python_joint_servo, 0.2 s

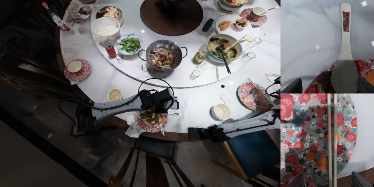R joints -63 131 122 -68 -9 -92, 255 -830 108, 25 -13 -96, 48 -84 24, 45. L joints -71 128 109 -40 10 16, 156 -137 95, -1 -54 -84, -100 0 1, 53. Camera 42 1 718, 31 3 -95, 2 -100 -3
right.servo_j([-1.094, 2.280, 2.131, -1.185, -0.160, -1.607])
right.gripper.move(0.045)
left.servo_j([-1.237, 2.236, 1.898, -0.690, 0.182, 0.280])
left.gripper.move(0.053)

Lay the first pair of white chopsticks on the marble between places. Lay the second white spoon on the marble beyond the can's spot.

right.servo_j([-1.099, 2.330, 2.197, -1.191, -0.187, -1.631])
right.gripper.move(0.046)
left.servo_j([-1.273, 2.283, 1.979, -0.704, 0.207, 0.304])
left.gripper.move(0.052)
